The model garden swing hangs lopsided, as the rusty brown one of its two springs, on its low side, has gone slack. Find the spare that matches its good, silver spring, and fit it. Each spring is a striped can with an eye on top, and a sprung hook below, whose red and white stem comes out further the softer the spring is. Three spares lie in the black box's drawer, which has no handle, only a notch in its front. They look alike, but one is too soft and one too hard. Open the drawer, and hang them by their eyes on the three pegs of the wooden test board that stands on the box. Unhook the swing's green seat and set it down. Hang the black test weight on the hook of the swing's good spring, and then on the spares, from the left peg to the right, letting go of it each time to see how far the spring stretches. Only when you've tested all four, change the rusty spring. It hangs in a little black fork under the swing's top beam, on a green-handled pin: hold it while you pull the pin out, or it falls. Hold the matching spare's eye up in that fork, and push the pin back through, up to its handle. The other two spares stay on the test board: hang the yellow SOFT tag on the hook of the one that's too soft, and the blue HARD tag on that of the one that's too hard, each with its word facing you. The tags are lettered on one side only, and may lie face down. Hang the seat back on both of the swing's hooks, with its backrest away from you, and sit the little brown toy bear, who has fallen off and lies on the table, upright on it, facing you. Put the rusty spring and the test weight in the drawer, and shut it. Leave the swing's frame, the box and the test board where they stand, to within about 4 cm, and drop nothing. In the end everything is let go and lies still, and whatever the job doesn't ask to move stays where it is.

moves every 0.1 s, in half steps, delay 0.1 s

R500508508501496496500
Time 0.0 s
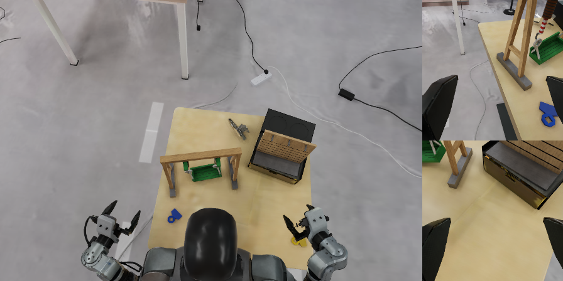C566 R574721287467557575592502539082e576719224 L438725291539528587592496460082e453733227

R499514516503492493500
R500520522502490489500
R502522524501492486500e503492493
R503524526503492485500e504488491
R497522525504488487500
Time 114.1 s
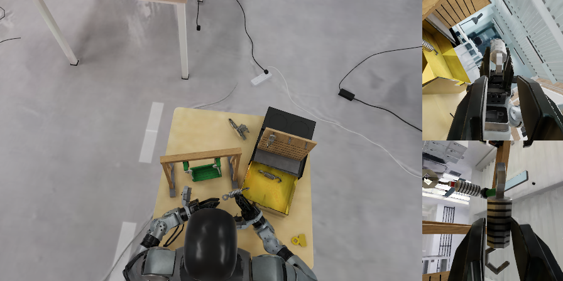C566 R527730306437462568493416446020e576724238 L514734298592473528492416447026e449736245

R502498502 L504500501
R502498502 L509498504502500500500
R502498502 L513498506
R502498502 L513500506
R502498502 L513500506502500500500
L513500506
L511500506
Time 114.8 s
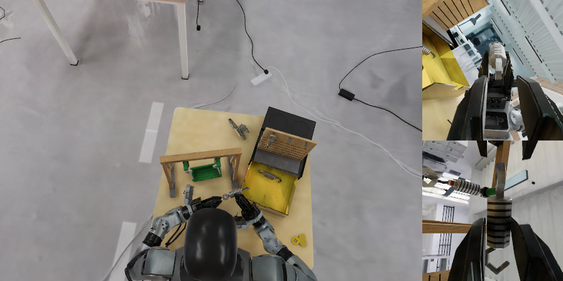C566 R528730306437462568492416446020e576724238 L516732299592472527490416446026e450736246

L509500504
L511500504502500500500
L511500504
L511500504
L511500504
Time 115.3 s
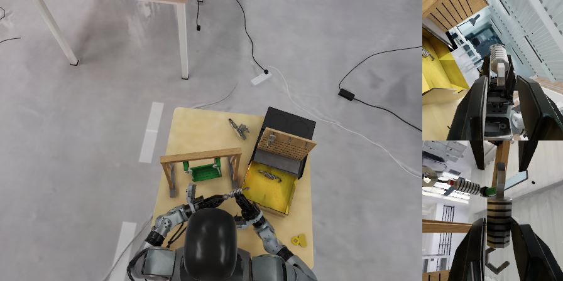C566 R528730306438462568492416446020e576724238 L518732300592471527490417445026e452737248

L509500502
L509500502
L511498502
L513498504
L511498502
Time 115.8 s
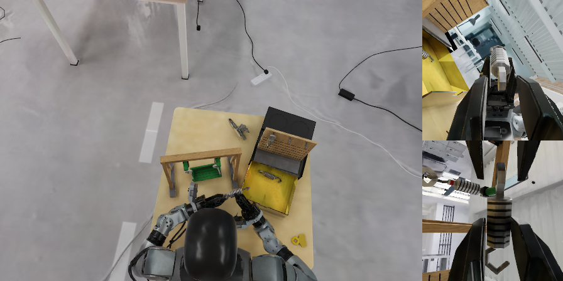C566 R528730306438462568492416446020e576724238 L520732301592471527490417445026e453738249

L508500500
L506500501500500500474
L504500501502500498474
L504500499502500498489
hold
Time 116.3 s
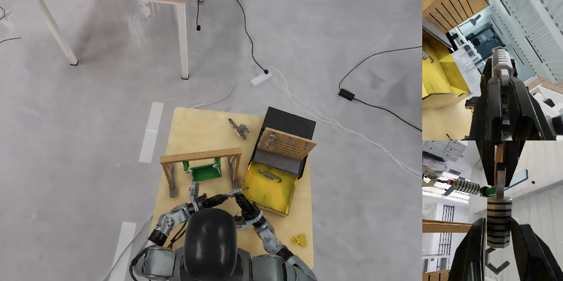C566 R528730306438462568492416446020e576724238 L521732302592471528491417445006e453738249

L504498497
hold
hold
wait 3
R500500500500500500525
R500500500500500500525
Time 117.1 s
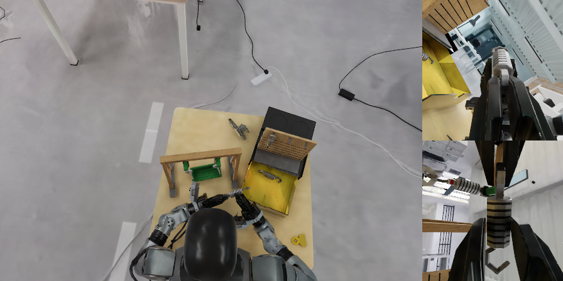C566 R528730306438462568492416446022e576724238 L521732301592471527490417444006e454738249

R500502500500500498519
hold
hold
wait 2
R500500500500496498500 L498500502520492508496
R498500500497492496500 L498500502539486515496
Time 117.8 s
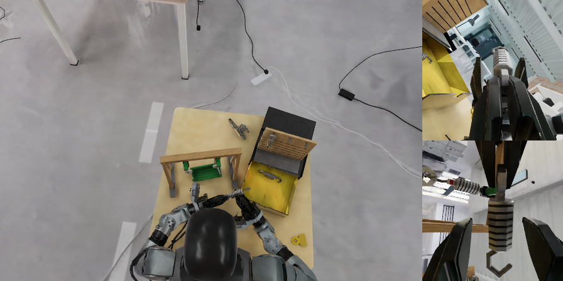C566 R528730306437462568492416446043e577723238 L521732301592471527490418444006e454738249

R496500503497488494500 L500496500576476524496
R498498502495488497500 L502494498602470532496
R498498502498492498500 L502494498617466539496
L501496496622466540496
L501500496620466541496
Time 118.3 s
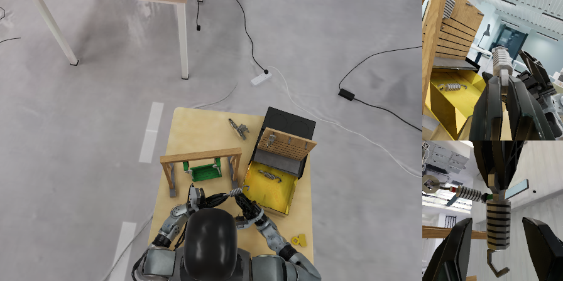C566 R527730306431466564493415447043e579721240 L521731303592473529520467408006e457739246

L502500491620466541496
L502500491600472534496
L503500493579478528496
R502500502500500500460 L501500496544488516496
R502500500500500500460 L501500496520496506496
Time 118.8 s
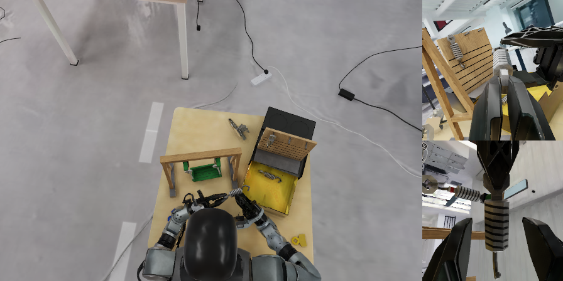C566 R527730306431465564494415447036e579721240 L521731302592475530538543418006e461741246

R500502500500500500471 L502498498506500501496
R500500500500500500481
R500500500500500500481
R500500500500500500481
hold
hold
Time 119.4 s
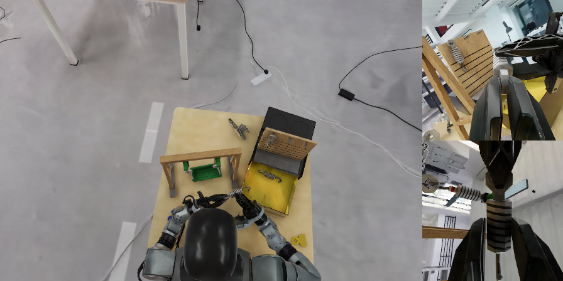C566 R527730306432465564494415447020e579721240 L521730301592475529538548421006e461741246

hold
hold
L500498500500500500522
L500498500500500500522
L500500500500500500514
hold
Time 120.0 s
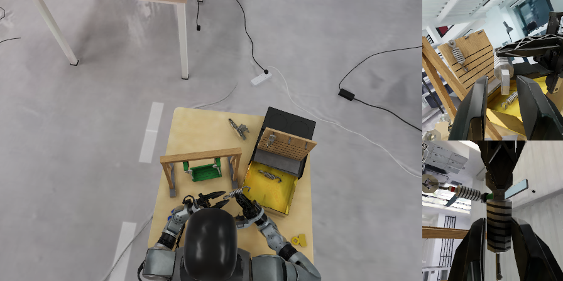C566 R527730306432465564494415447020e579721240 L521730301592475530538548421025e461741246

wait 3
L493502495
L487504494
L482506493
L480504494
L483506495
L485504495
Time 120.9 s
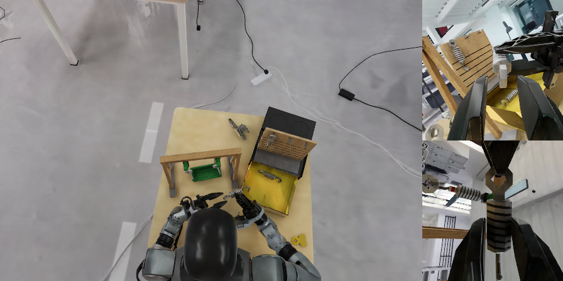C566 R527730306432465564494415447020e579721240 L518731300592475529538549421026e460740246

L485504497
L485504497
L485504497
L487504496
L487504496
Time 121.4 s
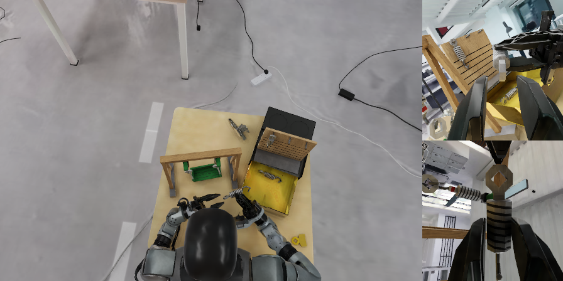C566 R527730306432465564494415447020e579721240 L516732299592475529538549421026e459740245

L487504496
L485504497
L485504497
L486504499
L487504498
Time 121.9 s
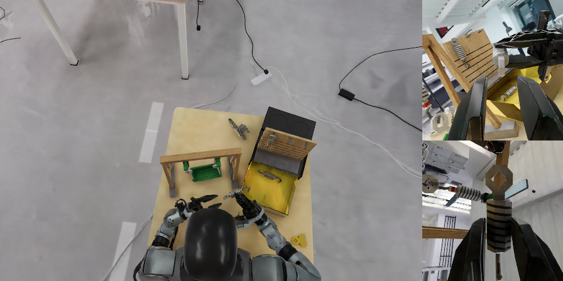C566 R527730306432465564494415447020e579721240 L514732299592475529538549421026e457740244

L487504496
L489504498
L492504500
L494502501
L496502501
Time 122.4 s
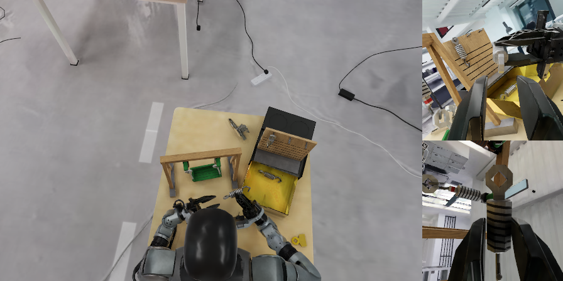C566 R527730306432465564494415447020e579721240 L512733298592475529538549421026e457739244

hold
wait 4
R505496503497502505490
R507492507496502509490
R514484512493504516490
R519478517492506520490
